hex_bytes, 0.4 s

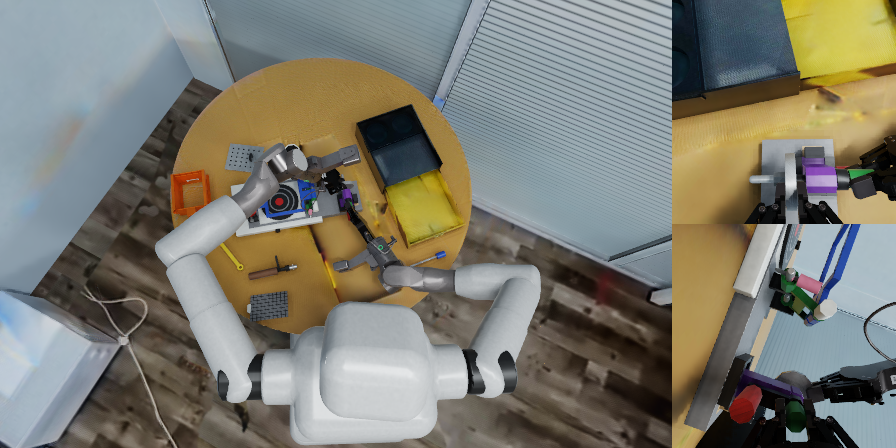R 41 1134 428, -49 12 86, -35 -93 -7, 17. L 19 1106 493, 55 82 15, 21 3 -98, 10. Camera 1227, 0 95 31, 100 0 0

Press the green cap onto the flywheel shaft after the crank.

7EE81780F800800800FFF81180680580075E7F5FFF
